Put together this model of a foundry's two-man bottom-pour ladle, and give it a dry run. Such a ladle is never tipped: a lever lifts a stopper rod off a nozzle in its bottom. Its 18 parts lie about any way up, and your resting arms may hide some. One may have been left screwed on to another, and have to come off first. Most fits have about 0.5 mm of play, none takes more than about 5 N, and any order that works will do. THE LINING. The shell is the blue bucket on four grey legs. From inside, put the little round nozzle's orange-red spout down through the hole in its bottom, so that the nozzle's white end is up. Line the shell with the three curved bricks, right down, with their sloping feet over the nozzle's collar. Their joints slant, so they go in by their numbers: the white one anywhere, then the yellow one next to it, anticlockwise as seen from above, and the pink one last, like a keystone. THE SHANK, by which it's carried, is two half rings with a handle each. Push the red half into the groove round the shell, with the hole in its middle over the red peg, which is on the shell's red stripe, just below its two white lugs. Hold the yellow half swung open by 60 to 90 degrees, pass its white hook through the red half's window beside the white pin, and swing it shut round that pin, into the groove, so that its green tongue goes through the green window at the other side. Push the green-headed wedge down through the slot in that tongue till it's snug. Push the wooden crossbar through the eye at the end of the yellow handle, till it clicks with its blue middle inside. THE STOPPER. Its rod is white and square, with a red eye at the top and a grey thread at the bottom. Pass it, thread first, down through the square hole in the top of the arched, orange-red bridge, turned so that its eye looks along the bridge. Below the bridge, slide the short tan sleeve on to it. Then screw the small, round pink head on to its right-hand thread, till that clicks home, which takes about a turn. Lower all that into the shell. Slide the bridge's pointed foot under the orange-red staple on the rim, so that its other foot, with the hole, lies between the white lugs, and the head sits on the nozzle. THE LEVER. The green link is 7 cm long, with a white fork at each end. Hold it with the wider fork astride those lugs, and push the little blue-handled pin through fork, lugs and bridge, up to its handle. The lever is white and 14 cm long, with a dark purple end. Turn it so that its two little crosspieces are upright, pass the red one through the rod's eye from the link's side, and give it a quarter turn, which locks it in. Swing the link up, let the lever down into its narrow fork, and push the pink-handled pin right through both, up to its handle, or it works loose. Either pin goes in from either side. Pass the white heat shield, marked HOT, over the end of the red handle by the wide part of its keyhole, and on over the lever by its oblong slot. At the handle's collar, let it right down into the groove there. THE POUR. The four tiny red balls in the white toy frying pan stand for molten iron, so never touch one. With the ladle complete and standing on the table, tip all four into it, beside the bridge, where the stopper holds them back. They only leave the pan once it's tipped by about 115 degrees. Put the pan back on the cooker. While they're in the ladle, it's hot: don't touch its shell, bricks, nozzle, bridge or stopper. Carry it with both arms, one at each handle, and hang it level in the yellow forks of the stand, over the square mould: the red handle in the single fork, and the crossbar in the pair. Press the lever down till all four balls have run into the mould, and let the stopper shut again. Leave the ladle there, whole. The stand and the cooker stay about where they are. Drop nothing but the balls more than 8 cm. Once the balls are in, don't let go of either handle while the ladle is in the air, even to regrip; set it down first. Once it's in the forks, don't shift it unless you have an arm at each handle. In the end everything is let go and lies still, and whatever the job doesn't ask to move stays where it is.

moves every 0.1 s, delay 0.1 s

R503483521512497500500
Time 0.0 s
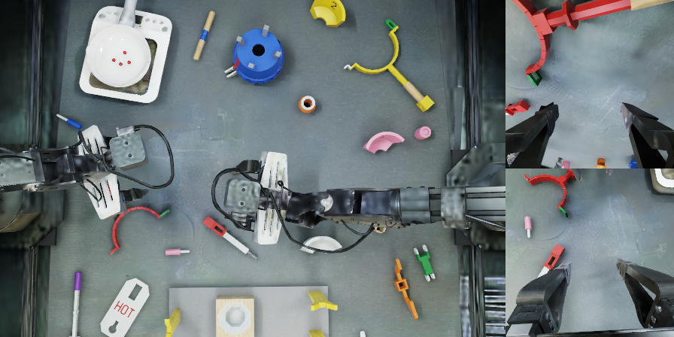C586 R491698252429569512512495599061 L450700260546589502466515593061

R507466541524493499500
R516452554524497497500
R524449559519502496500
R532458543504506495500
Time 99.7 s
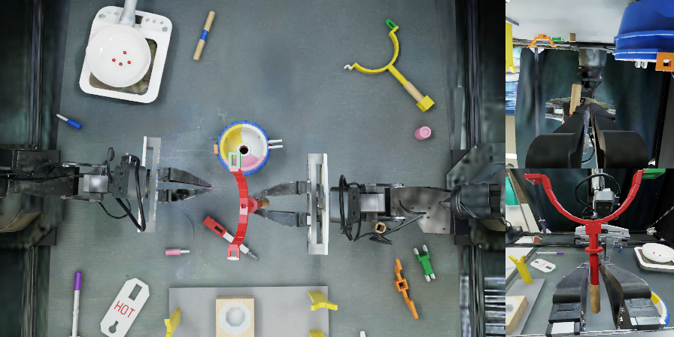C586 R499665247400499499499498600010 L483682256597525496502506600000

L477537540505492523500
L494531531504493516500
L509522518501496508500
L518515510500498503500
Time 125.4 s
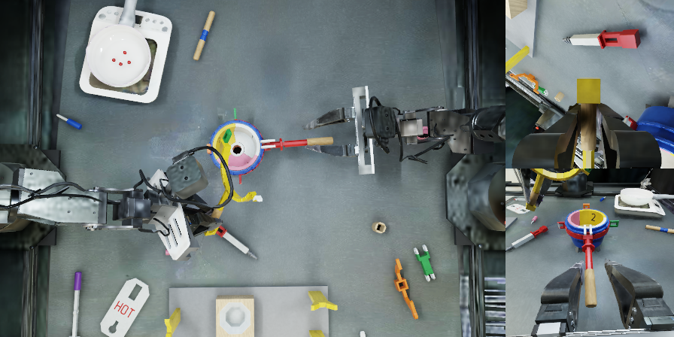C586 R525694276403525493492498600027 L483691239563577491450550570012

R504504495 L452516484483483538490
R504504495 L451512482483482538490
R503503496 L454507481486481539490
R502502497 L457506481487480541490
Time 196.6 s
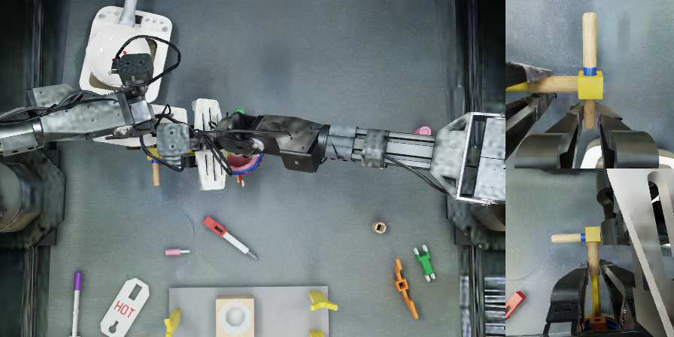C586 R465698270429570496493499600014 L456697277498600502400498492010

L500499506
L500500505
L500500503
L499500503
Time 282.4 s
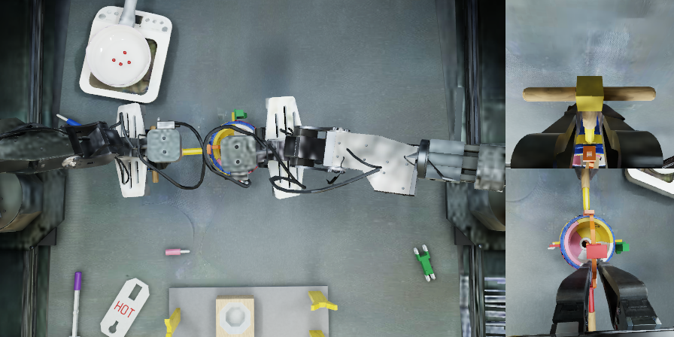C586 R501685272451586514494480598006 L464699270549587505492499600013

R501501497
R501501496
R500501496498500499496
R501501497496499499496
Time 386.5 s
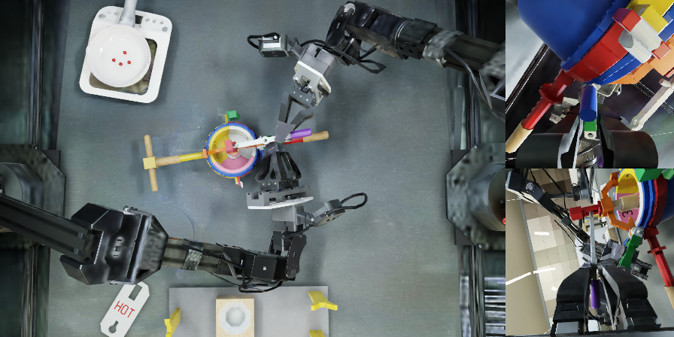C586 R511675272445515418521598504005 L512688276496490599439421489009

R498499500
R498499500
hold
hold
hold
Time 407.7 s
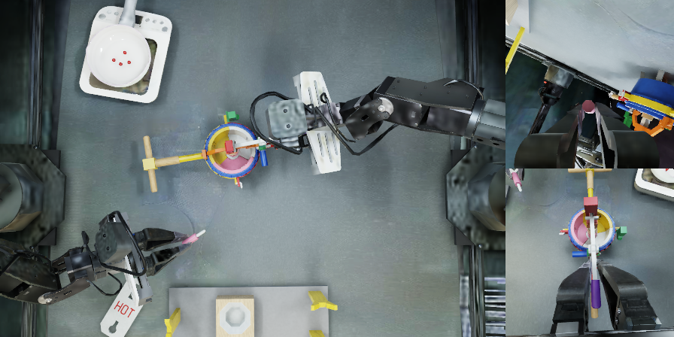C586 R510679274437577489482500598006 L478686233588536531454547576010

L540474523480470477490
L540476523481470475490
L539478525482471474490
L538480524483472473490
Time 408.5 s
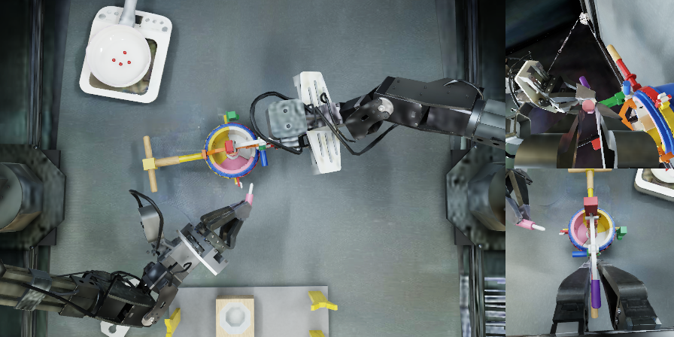C586 R510679274437577489482500598006 L501677249565511575467593515010

L522498524491478473490
L515501522493481476490
L508499520497488485490
L503494518499494492490
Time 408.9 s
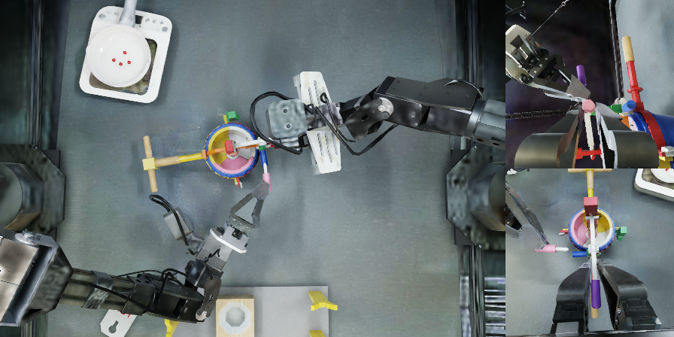C586 R510679274437577489482500598006 L508680258544502590496600499010

L502491512500498496490
L503490506
L503490501
L503491501
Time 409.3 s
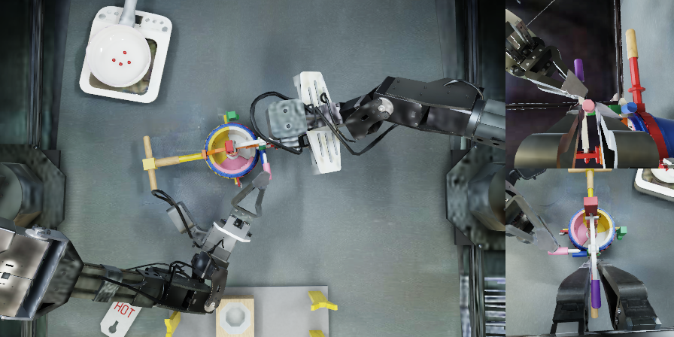C586 R510679274437577489482500598006 L507680261542502591498600499010

L502491501
L502491501
L501492501
L501494501
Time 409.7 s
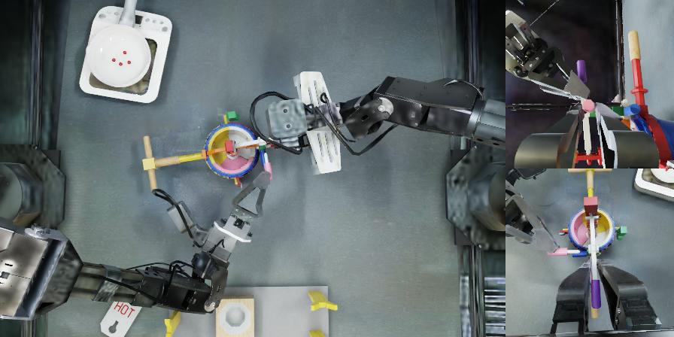C586 R510679274437577489482500598006 L508679261543501590499600499010

L500497500
hold
hold
hold
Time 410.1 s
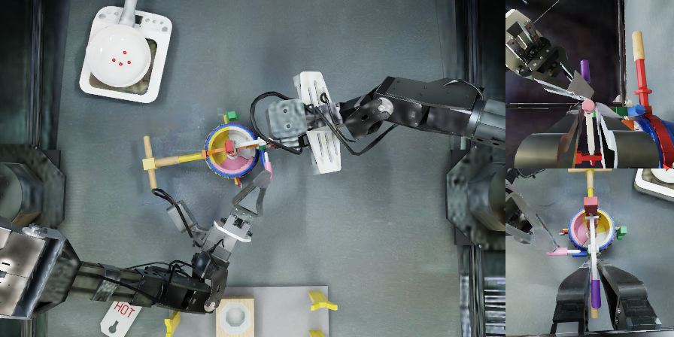C586 R510679274437577489482500598006 L508678261543501590500600499010

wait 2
L499500502
L498500504500498500491
L498501506
L498501507
L499501505
L499502503
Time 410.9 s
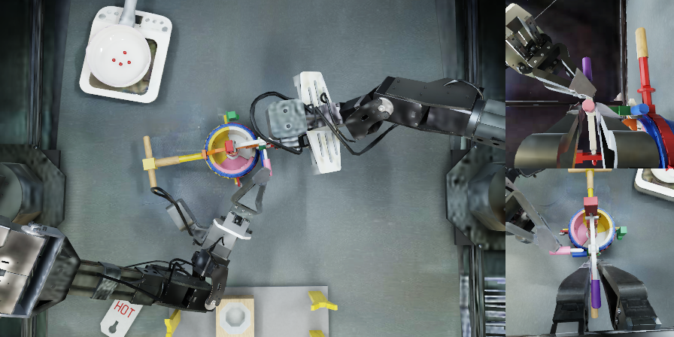C586 R510679274437577489482500598006 L507678262541500591500600499010

L499502502
L499502502
L499502501
L499502501
L499502501
L499502501
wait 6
L500500501
L500500502
L499500503
L499499503
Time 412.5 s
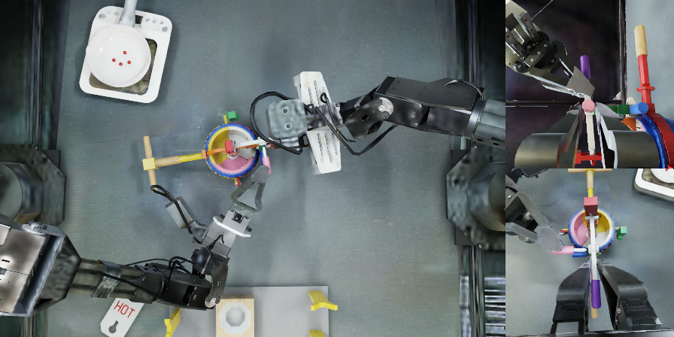C586 R510679274437577489482500598006 L507678263541501591500600499010

L500499503
L500498503
L500497504500499500491
L499498504
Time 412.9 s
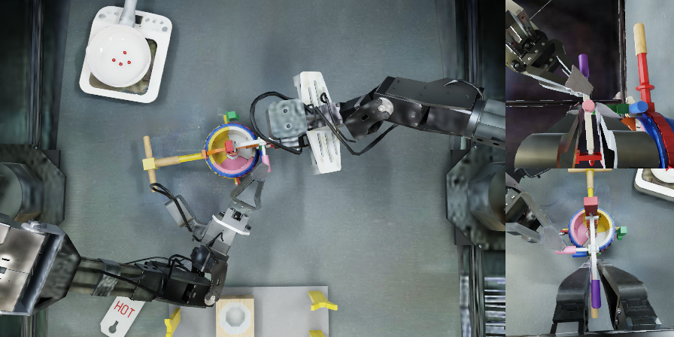C586 R510679274437577489482500598005 L507679264541501591500600499010

L499498504
L500497504
L500497504
L500497503
L499498503
L499499503
L500499502
hold
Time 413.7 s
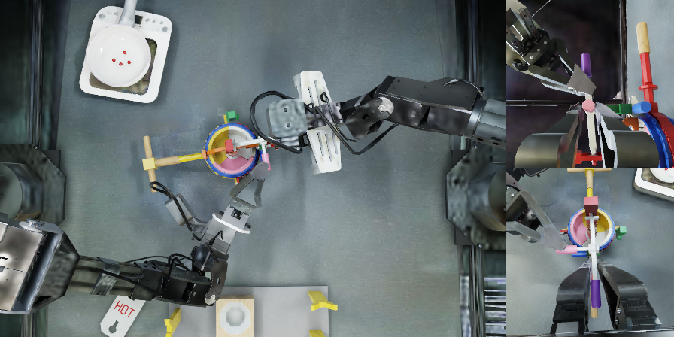C586 R510679275437577489482500598006 L507678265540501592500600499010

hold
L500501497
L500501497
L500501497
L501502497
L500501497
L500501498
L500501498
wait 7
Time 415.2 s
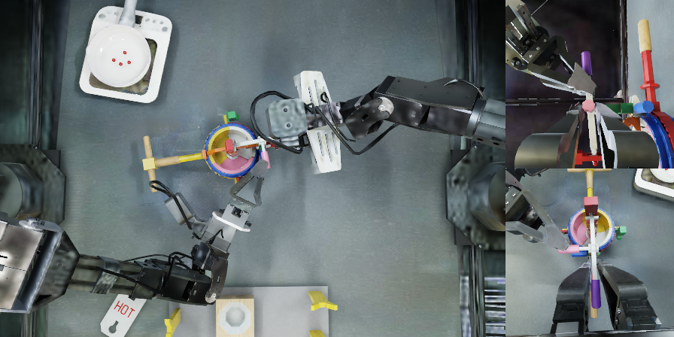C586 R510679274437577489482500598006 L507678265540501592499600499010

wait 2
L500501501
L500501502
L500501503
L500500504
L500501505
L500501505
L499500506
L499501507
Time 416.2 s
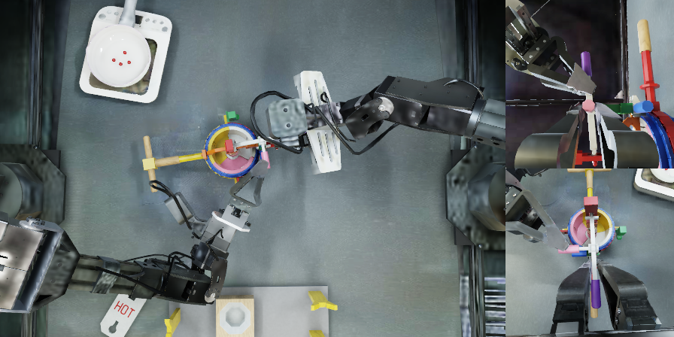C586 R510679274437577489482500598006 L507678265541500591499600500010

L499501507
L499500507
L499500507
L499500507
L499499506
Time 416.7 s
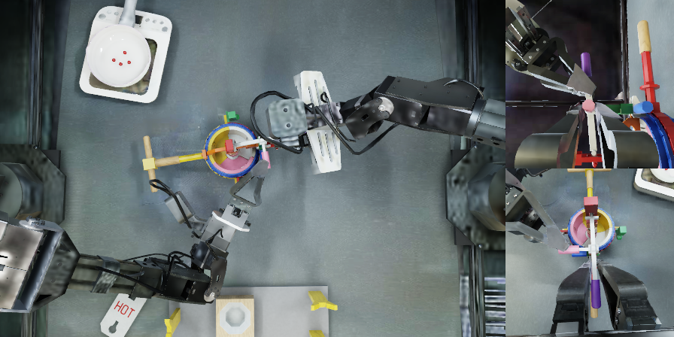C586 R510679274437577489482500598006 L507678265541500591499600500010

L499500505
L499500504
L499500504
L499499503
L500500502
L500500502
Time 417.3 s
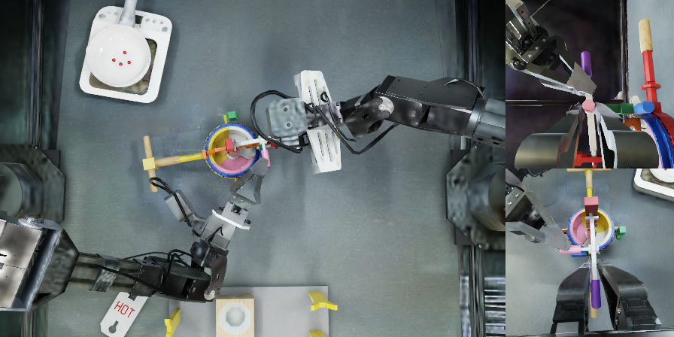C586 R510679275437577489483500598006 L507678266541501591500600499010

hold
L500500497
L501500495
L501500495
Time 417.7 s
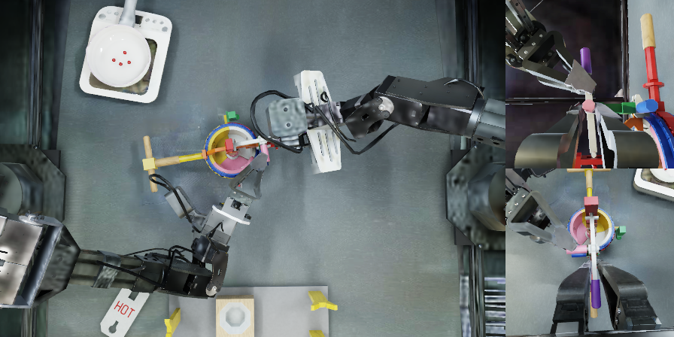C586 R510679275437577489482500598006 L506678268539501592500600499010

L501500495
L500500496
L500500497
L500500497
L500500497
L500500497
L501500497
L501500498
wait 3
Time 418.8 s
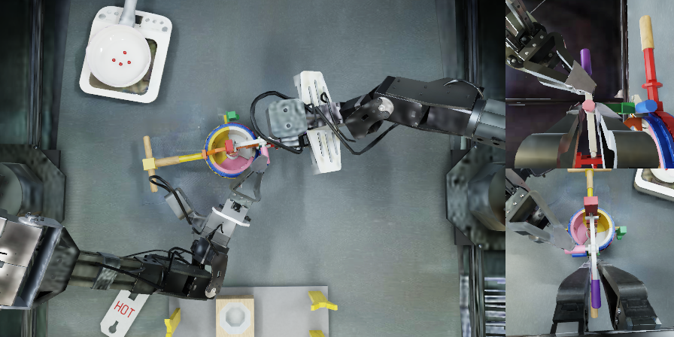C586 R510679274437577489482500598006 L506678267540501592500600499010

hold
L499500501
R499500500 L499500503
L500499503
L500499505
R500501499 L500499505
L499499506
L500499506
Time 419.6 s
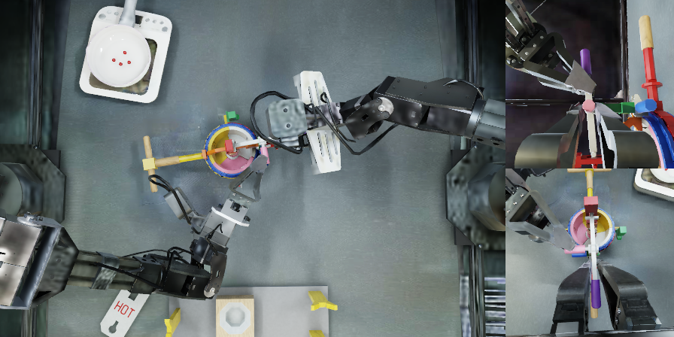C586 R510679274437577489482500598006 L506678267541501591499600499010

L500499505
L500499506
L500499506
L500499506
L500499506
L500499505
L500499504
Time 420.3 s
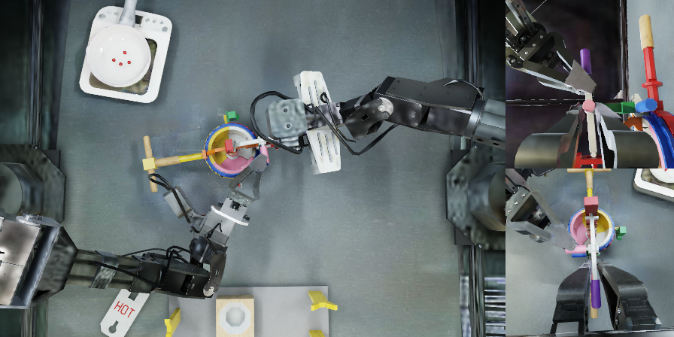C586 R510679274437577489483500598006 L506678268541501591499600499010

L500499503
hold
hold
R500500499500500499514 L500499501500500500514
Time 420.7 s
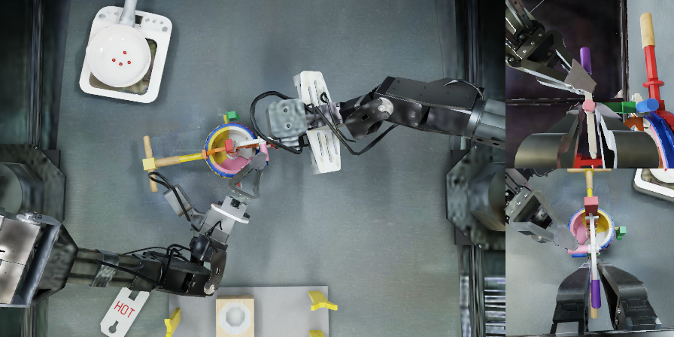C586 R510679274437577489483500598006 L506678268540501592499600499010

R500500499500500499508 L500499501500500500509
R500500499500500500505 L500499500500500500507
R499498501 L500498497
R499497502 L500498496
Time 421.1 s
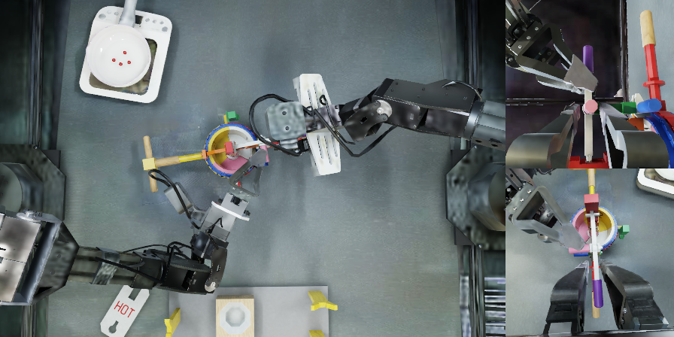C586 R510680274438578489482500598013 L506678270540501592499600499019

R500497502 L500499496
R500497502 L500499496
R500497502 L500500497
R500498501 L500500497
R507489503 L495500485
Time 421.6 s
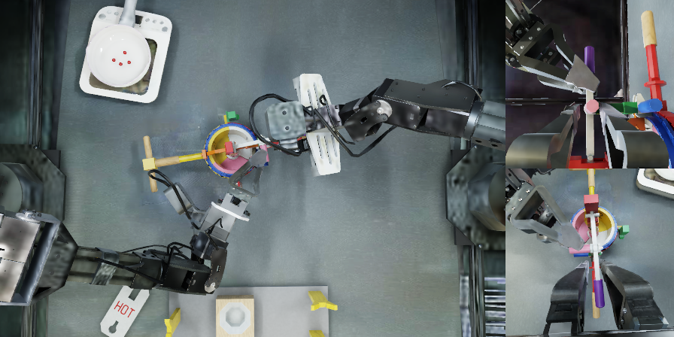C586 R510680274438578489482500598013 L506678269540501592499600499019

R515479504 L488500474
R522472505 L498485459500509499540
R525471506 L510471451499517498540
R508468491496498504500 L524464444501527501529
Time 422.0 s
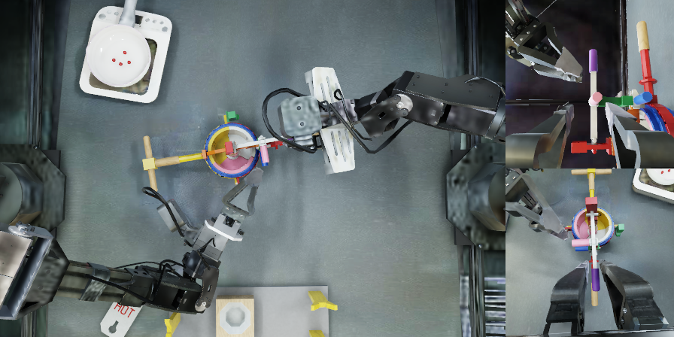C586 R516671275437577489481499598013 L506673257548501588501600499050

R489465476491495508500 L531466439504533505510
R464471461487492510500 L531472432508537508500
R448478451484490512500 L528475428511538509500
R441491446482491510500 L521480423515538510500
